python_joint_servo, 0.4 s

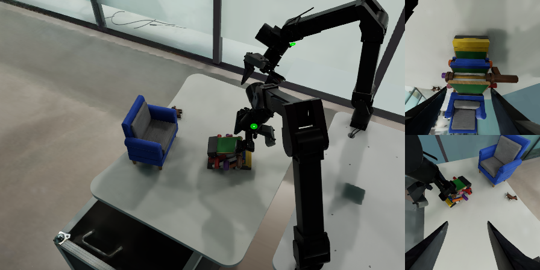R joints -1 98 66 -35 -47 -61, 373 -169 189, 25 73 -64, 95 -32 0, 74. L joints -49 122 92 -51 -22 109, 340 12 103, 36 14 -92, -40 91 -2, 82. Camera 58 757 1024, 32 -58 -75, -88 -48 0
right.servo_j([-0.023, 1.715, 1.158, -0.610, -0.821, -1.062])
right.gripper.move(0.074)
left.servo_j([-0.849, 2.138, 1.608, -0.893, -0.386, 1.901])
left.gripper.move(0.082)

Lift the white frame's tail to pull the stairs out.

left.servo_j([-0.840, 2.158, 1.598, -0.875, -0.382, 1.914])
left.gripper.move(0.081)
